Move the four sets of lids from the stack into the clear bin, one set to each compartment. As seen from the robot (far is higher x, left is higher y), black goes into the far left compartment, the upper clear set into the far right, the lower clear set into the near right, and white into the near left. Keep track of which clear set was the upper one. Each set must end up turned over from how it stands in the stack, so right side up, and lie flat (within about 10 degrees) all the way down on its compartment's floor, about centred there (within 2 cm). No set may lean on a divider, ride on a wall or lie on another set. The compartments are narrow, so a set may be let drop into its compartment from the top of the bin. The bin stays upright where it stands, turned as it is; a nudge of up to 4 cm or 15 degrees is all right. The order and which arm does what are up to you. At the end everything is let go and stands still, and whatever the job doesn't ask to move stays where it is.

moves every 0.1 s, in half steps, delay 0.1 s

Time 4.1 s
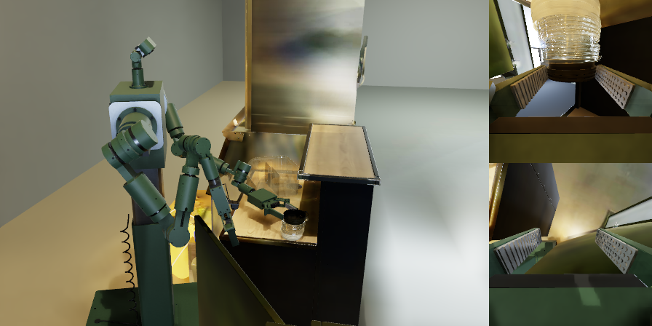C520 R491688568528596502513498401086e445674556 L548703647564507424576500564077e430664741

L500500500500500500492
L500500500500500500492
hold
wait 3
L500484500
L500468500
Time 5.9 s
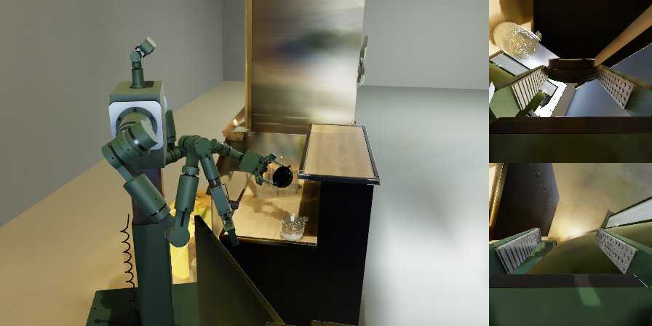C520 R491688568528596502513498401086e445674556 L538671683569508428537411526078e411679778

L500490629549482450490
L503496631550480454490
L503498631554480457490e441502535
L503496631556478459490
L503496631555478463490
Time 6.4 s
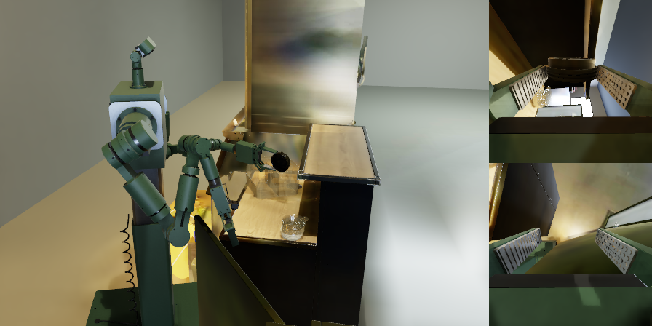C520 R491688568528596502513498401086e445674556 L539668720585505447491403477078e396680790

L503498630559478467490
L503496631562478470490
L503494631562478470490
L503498630562478474490
L504502628561478478490
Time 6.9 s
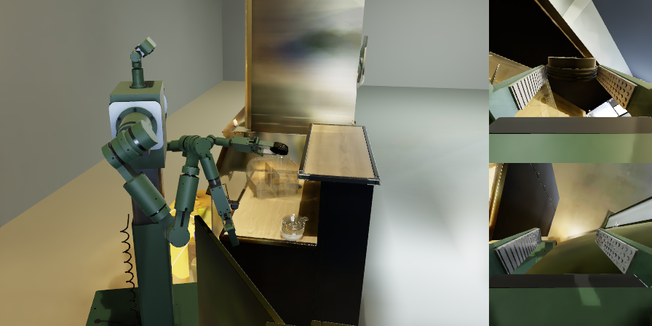C520 R491688568528596502513498401086e445674556 L540666753594503467477435428079e385679797

L505520605555486483490
L503540585548494488490
L502546565537498491490
L502550547527502493490
L503550541525504493490
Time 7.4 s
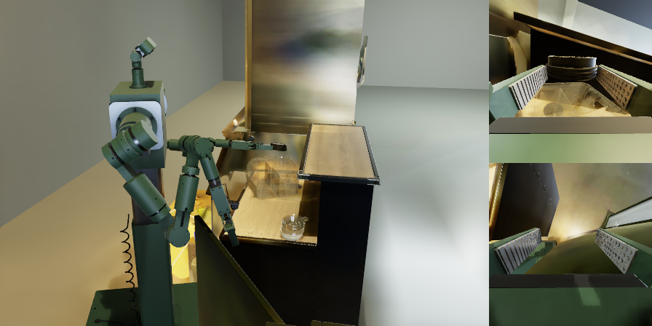C520 R491688568528596502513498401086e445674556 L541674778597502476477477405079e381676803

L503548539525504495490
L502540533521502497490
L503530525515502496490
L502516512506502497490
L501502504
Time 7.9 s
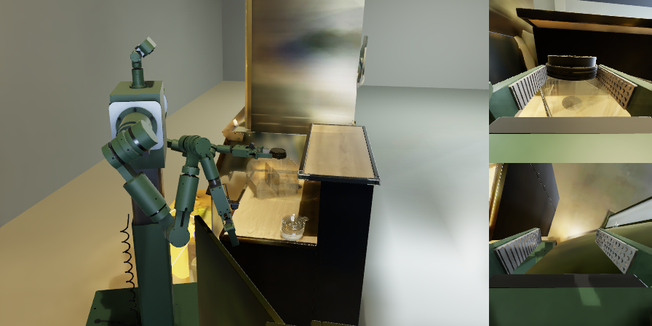C520 R491688568528596502513498401086e445674556 L542685786596502473473496404079e382674807

hold
hold
hold
L500500500500500500514
L500500500500500500508
L500500500500498500507
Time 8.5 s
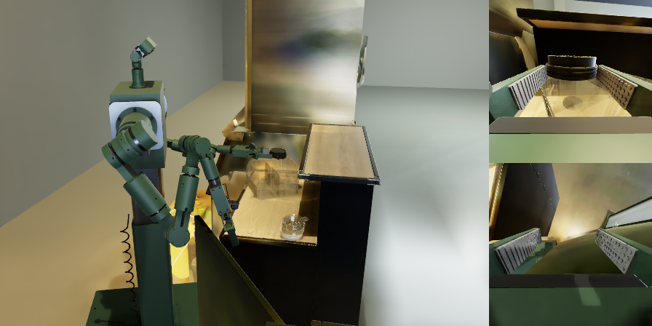C520 R491688568528596502513498401086e445674556 L542685786596501473473496404080e383674807

hold
hold
hold
hold
L498490486502500502500
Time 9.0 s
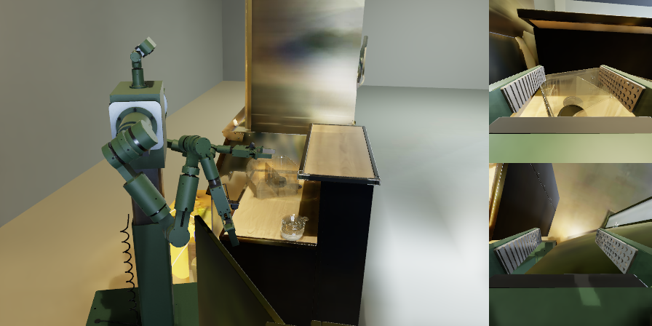C520 R491688568528596502513498401086e445674556 L542685786596501474474496404084e382674805

L496480471501498504500
L489460444501496506500
L486444422501494508500
L484438405493494511500
L482436393484496512500
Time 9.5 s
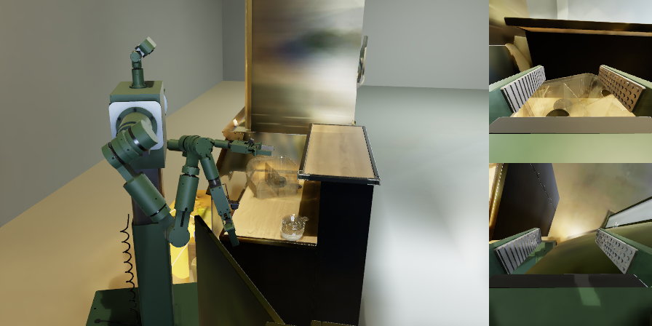C520 R491688568528596502513498401086e445674556 L540675772597509478478495403084e380676801

L481454385454502512500
L483472381426508515500
L484490389415512519500
L483500395410514523500
L483506395412514527500e498510449
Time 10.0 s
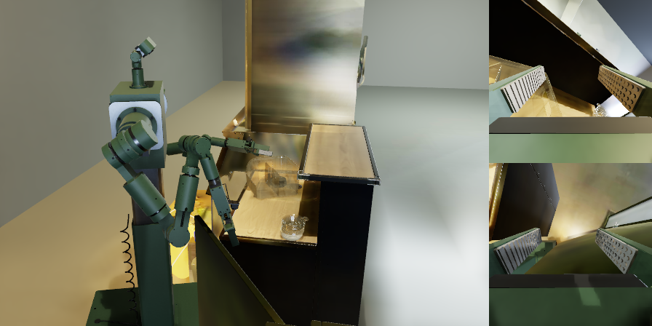C520 R491688568528596502513498401086e445674556 L534667737593507464478430432084e382682784

L485506395412516529500e502508456
L485502397411518533500
L485504397415520537500
L485502397418522542500
L485502397418524544500
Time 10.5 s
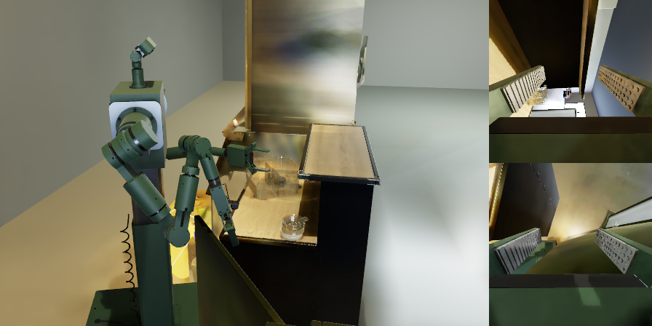C520 R491688568528596502513498401086e445674556 L530669708583499445507401513084e386683777

L485502395419526548500
L485504397423528551500
L485504395426526555500e547498492
L486510393430528560500e553496483
L499528399439518555500
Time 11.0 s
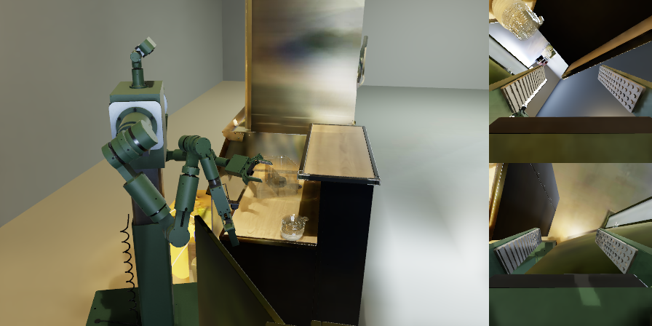C520 R491688568528596502513498401086e445674556 L525671681571491430556446563084e395683775

L510554405453508552500
L520568422471494541500e498500403
L528578441488484529500e487496397
L526582451497482524500
L529582459502478518500
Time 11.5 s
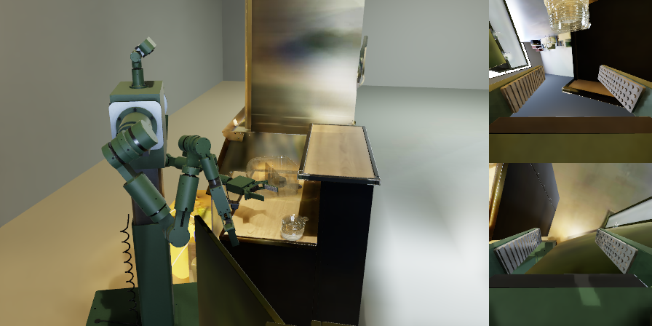C520 R491688568528596502513498401086e445674556 L531692659577500436564493577084e401681754

L529580463502478518500
L527576463502480516500e540478457
L521554475500484512500
L513532479501492506500
L507516489
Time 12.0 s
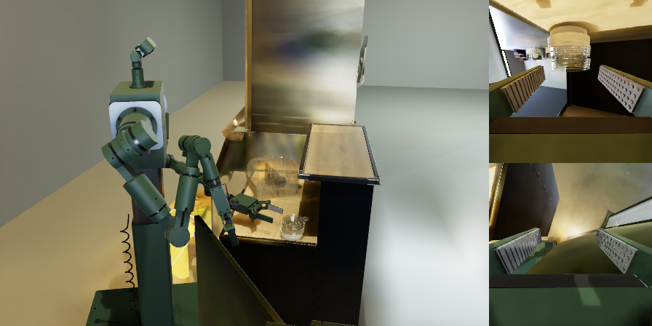C520 R491688568528596502513498401086e445674556 L537710651586512451550501587084e406677741

L502500496
hold
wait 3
L513498492
L526498485
L533496482
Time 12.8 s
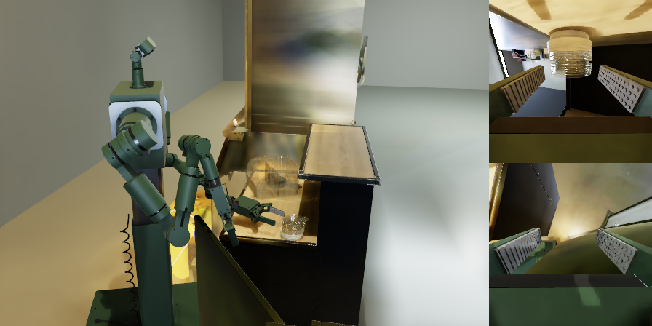C520 R491688568528596502513498401086e445674556 L540711650586512451550501587084e411675740

L535496480
L528496483
L520496486
L511498493502500500492
L502498498502500500492
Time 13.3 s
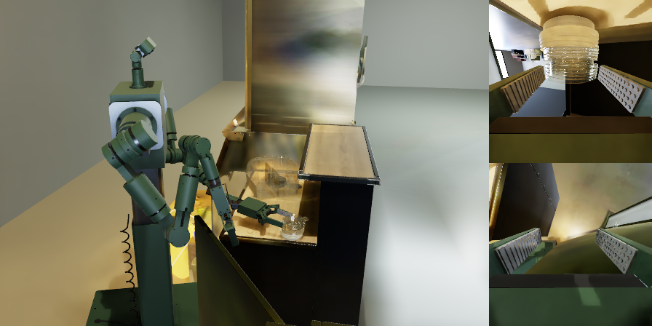C520 R491688568528596502513498401086e445674556 L547710646586512451550500587084e422669738

L500498500498500500484
L500500500500500500488e507498505
L500500500500500500492
L500500500500500500492
L500500500500500500492
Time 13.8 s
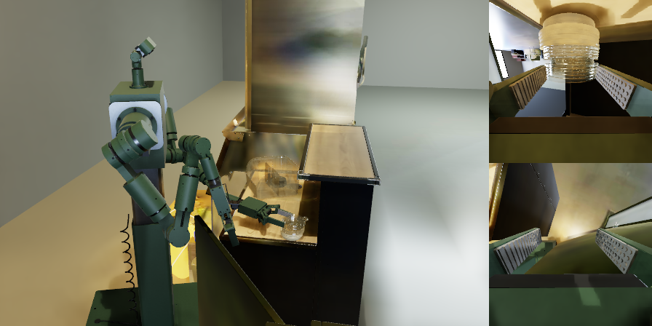C520 R491688568528596502513498401086e445674556 L547710646586512451550500587078e423669738

hold
hold
hold
hold
L491500509
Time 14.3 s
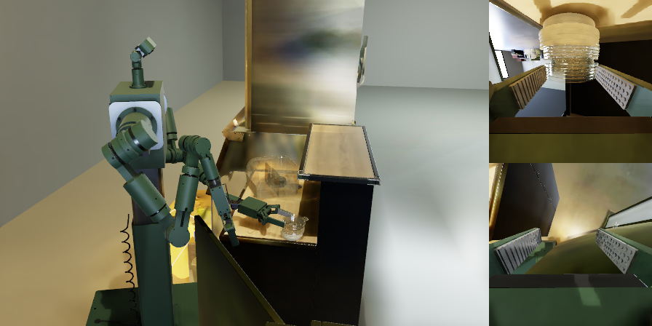C520 R491688568528596502513498401086e445674556 L547710646586512451550500587078e422669738

L481500520
L477504525
L474504527
L479486520
L489468511
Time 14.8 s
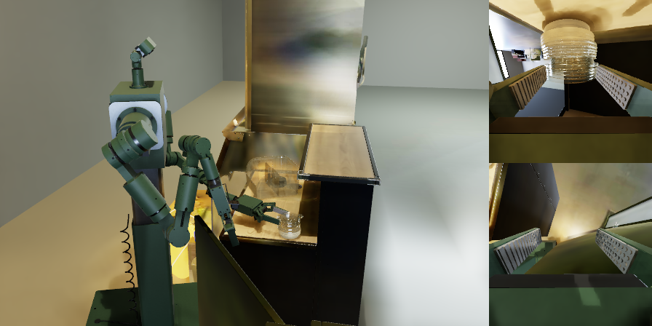C520 R491688568528596502513498401086e445674556 L542709651586512451550500587078e413675742

L490452515509498493490e465512504
L487444523516494486490e487518537
L471440541538490469490
L456436557562488454490
L453436565573484453490
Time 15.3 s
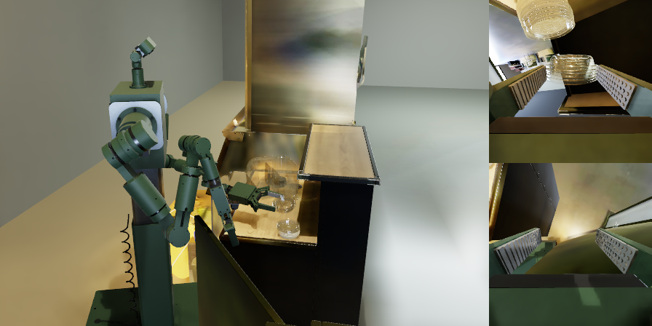C520 R491688568528596502513498401086e445674556 L537694660591506459541468585079e402679746

L455432571577478453490e430514511
L467438580582476460490e428508497
L482448590585474467490
L505458603588476477490
L522468614591474483490e468500500
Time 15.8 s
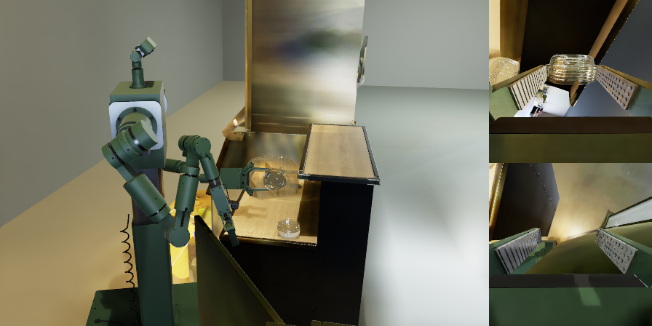C520 R491688568528596502513498401086e445674556 L529676683598494479501406533079e388682751

L535472623590476489490e481500504
L521488569547488498490
L527484576551486496490
L542480614585480499490
L544474625588480503490
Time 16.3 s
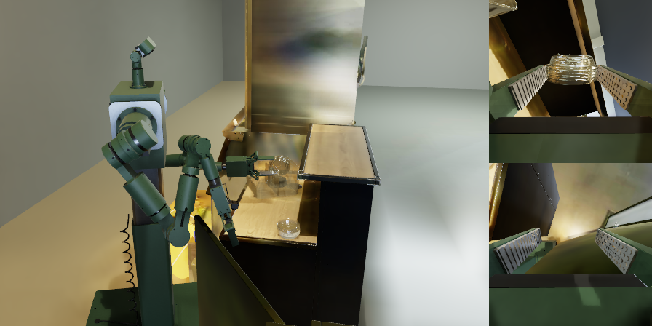C520 R491688568528596502513498401086e445674556 L537671711600497494495408461079e387683756

L545474623588482505490e557500572
L545474621588484507490e559492574
L535500605572490505490
L525524588558498503490
L514540566544502504490
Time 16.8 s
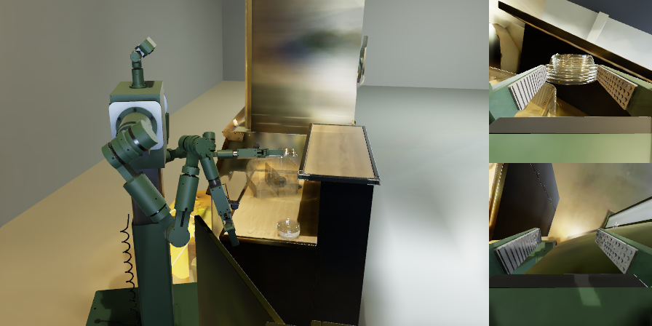C520 R491688568528596502513498401086e445674556 L548669743600501508508465407079e400682777

L506546547530506502490
L503550543524508501490
L503552541522508501490
L502544533518506500490
L501534524514504500490
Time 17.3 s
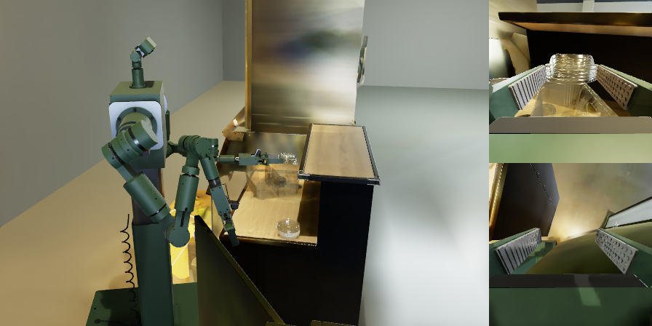C520 R491688568528596502513498401086e445674556 L550682756600501502502493400079e399679794

L500518512508502501490
L499504504
hold
hold
hold
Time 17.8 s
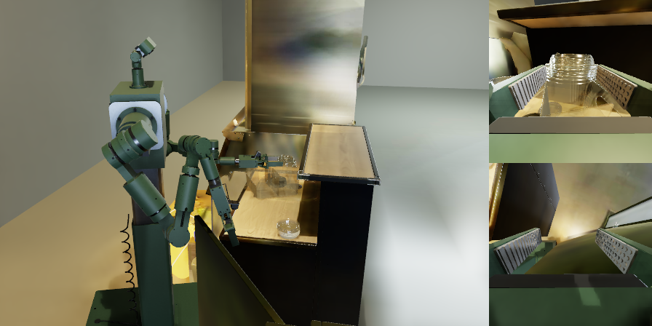C520 R491688568528596502513498401086e445674556 L550684758600501501501497400079e398678796

L500500498500500500514
L500500500500500500508
L500500500500500500507
hold
hold
hold
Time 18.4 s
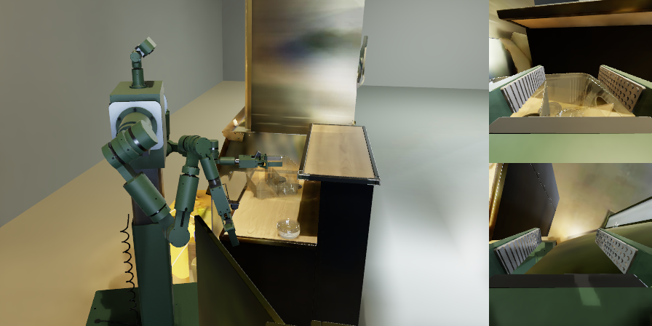C520 R491688568528596502513498401086e445674556 L550684758600501501501497400084e398678796

hold
L496494483
L492488467500504502500
L486478434499510504500
L481468409501512504500
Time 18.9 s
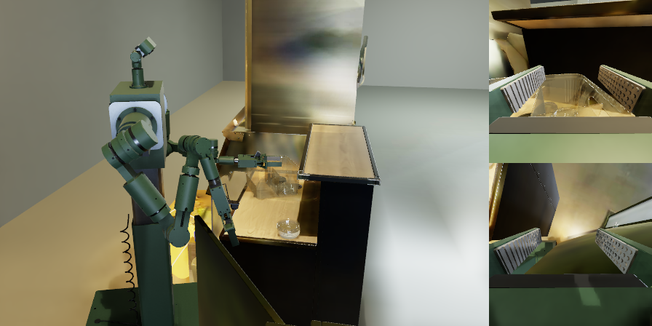C520 R491688568528596502513498401086e445674556 L548682752600502498498497400084e399678796

L474476388501524504500
L466486373500534502500
L460502374500542500500
L456514373500550498500
L456520375502550498500
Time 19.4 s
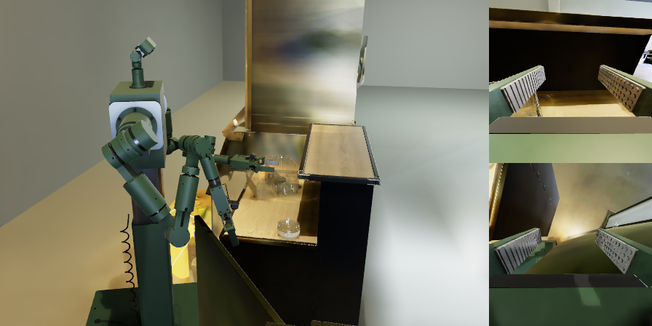C520 R491688568528596502513498401086e445674556 L539679718594504467467497406084e405675800

L456522375502550498500
L465528381500546498500
L474536386502542500500
L489550396504532502500
L504562408506524503500
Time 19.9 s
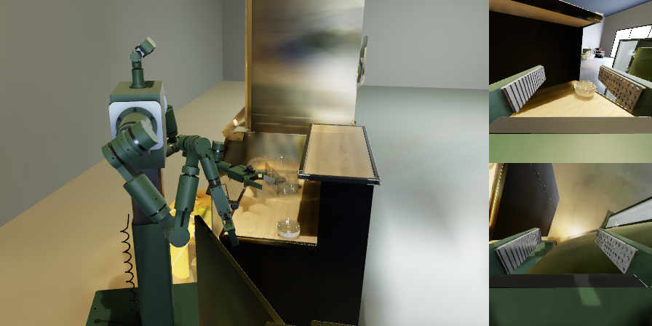C520 R491688568528596502513498401086e445674556 L529690681569505427427499431084e415673795

L514568419506516503500
L525572433506508503500e515516401
L526572441505506505500
L527570447507504505500
L521552460505502505500
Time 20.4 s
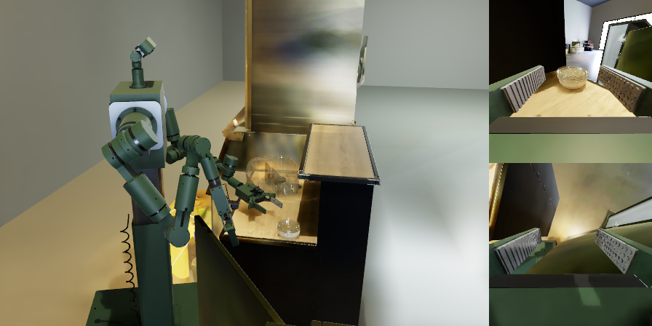C520 R491688568528596502513498401086e445674556 L535711663561513422421501439084e422675773

L516532472e510492439
L508516487e501498464
L502500496
hold
hold
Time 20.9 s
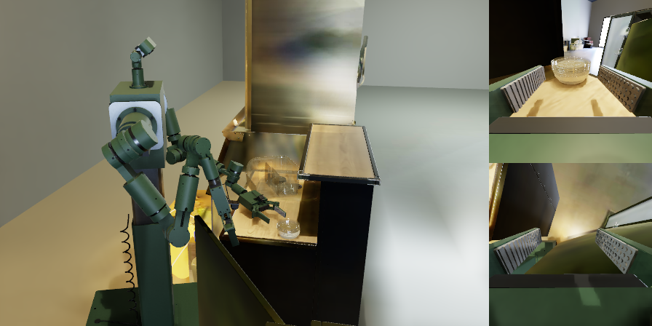C520 R491688568528596502513498401086e445674556 L537715659560514421421500439084e425673763

L509500489
L519500476
L524498471
L526496469
L521496475
L517496480
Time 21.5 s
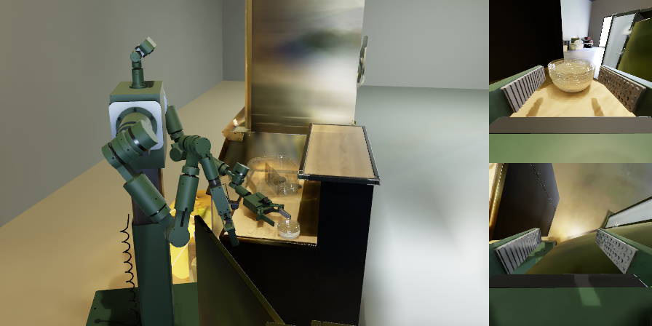C520 R491688568528596502513498401086e445674556 L542715653560514421421500439084e430669754

L509496489500500500492
L502496496500500500492
L500500500502500500484
L500502500500500500489
L498502500500500500492
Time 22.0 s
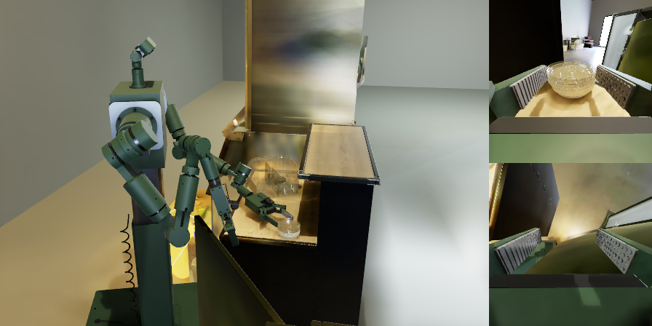C520 R491688568528596502513498401086e445674556 L543715651560514421421500439078e433666751

L500500500500500500492
hold
hold
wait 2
L500482500
L500466500
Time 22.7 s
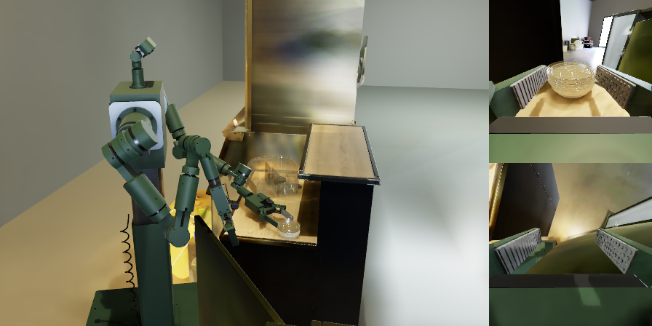C520 R491688568528596502513498401086e445674556 L544714651560514422421500439078e433666753

L491454509495502505490
L485442520488504513490
L472436543474508527490
L464428564463510540490
L464428578460506545490
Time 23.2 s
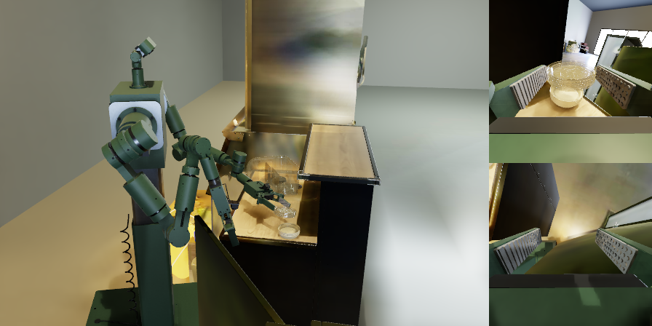C520 R491688568528596502513498401086e445674556 L539698658555511417421476444078e433668774

L463428582459504551490
L466436592456490559490
L471444603453476569490e451482613
L473464601449464568490e430498588
L479478598449452564490
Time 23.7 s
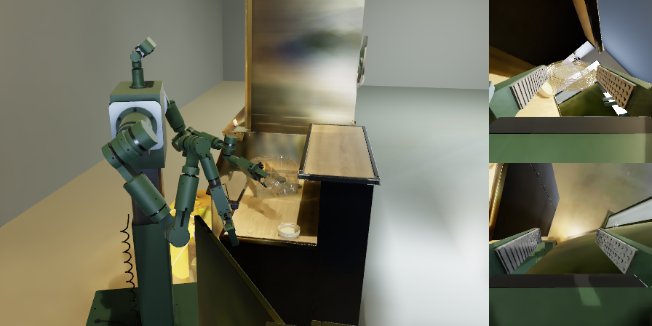C520 R491688568528596502513498401086e445674556 L530679686564505424467412466078e422665804

L480486594442450559490
L482488592439446555490
L482490594433444550490
L482486592428444541490e352578384
L484490595423442534490e346564337
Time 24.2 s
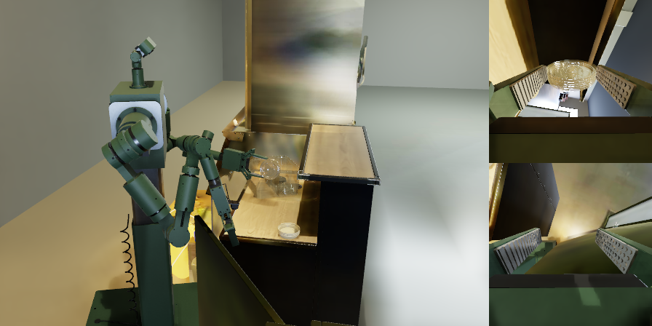C520 R491688568528596502513498401086e445674556 L526674713592509463519405526078e393676794

L484490597420440528490
L485502597415446515490
L488512595413450505490
L494534580428466499490
L500544563441480488490
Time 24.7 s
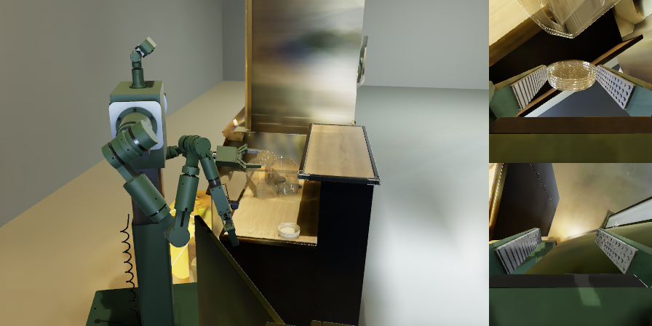C520 R491688568528596502513498401086e445674556 L523675738600506502501458591078e364679751

L501550555449488485490
L502550551456492484490
L501538538467496488490
L503526527475498491490
L502512514489498494490
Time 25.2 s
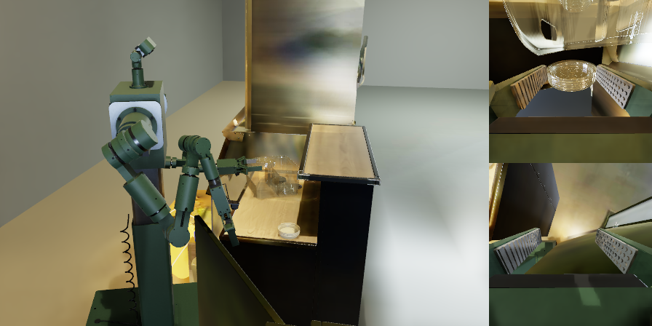C520 R491688568528596502513498401086e445674556 L523686750600495508492496600077e362674738

L501504504
hold
hold
hold
L500500502500500500514
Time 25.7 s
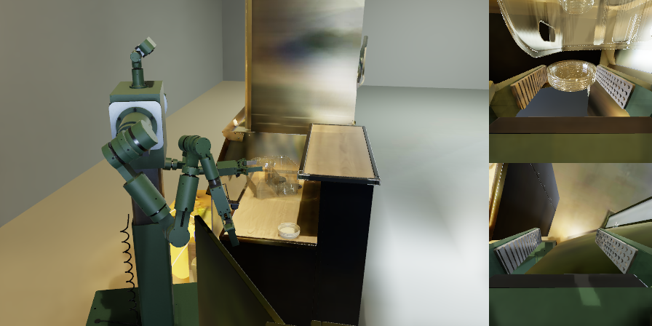C520 R491688568528596502513498401086e445674556 L523686750599494509491496600077e364674737

L500500500500500500509
L500498500500500500508
hold
hold
hold
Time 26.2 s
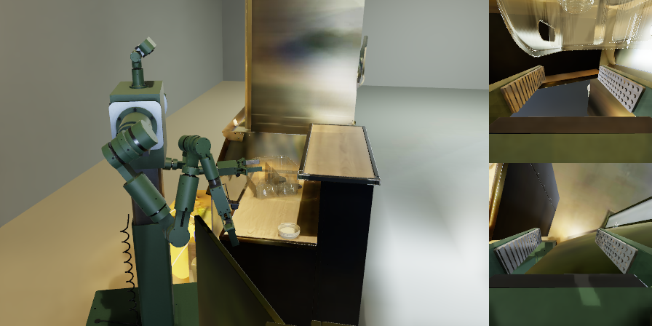C520 R491688568528596502513498401086e445674556 L523686750599494509491496600084e363674738

hold
L498492488510502503500
L495484475522504505500
L492468455542506505500
L490456436557510509500
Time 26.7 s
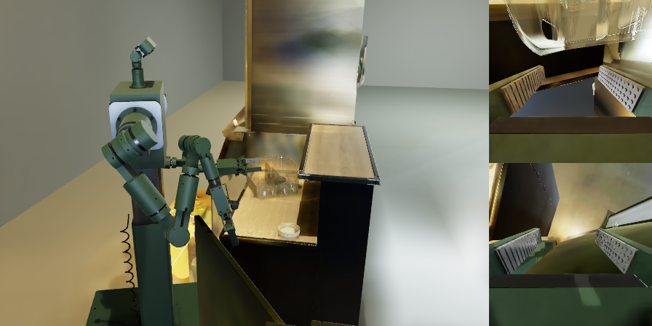C520 R491688568528596502513498401086e445674556 L523683746600496506494482598084e362675740

L489452414576516508500
L487450396590520504500
L490480388591522496500
L493508380592526488500e536524563
L497526381593526482500e541518544
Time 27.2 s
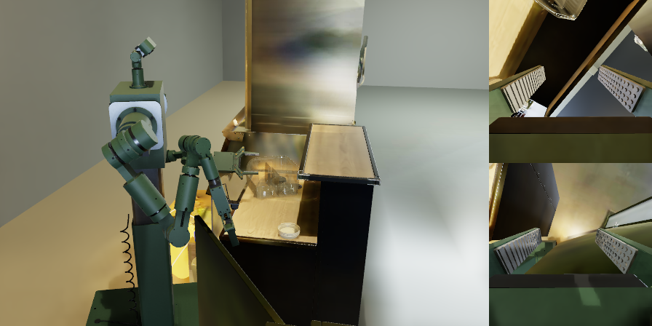C520 R491688568528596502513498401086e445674556 L520675719599501488507416554084e362679753

L499534379592526476500
L499542381588524473500
L499540379589524469500e545508492
L510550388587522467500
L517558397585522467500
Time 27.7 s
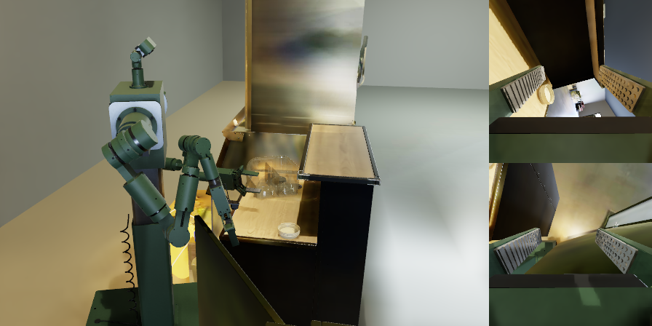C520 R491688568528596502513498401086e445674556 L520688682592498461481411459084e376683756

L527566415580522470500
L535572430576522473500
L539572445570520475500
L542574453563520478500
L540568457557520477500
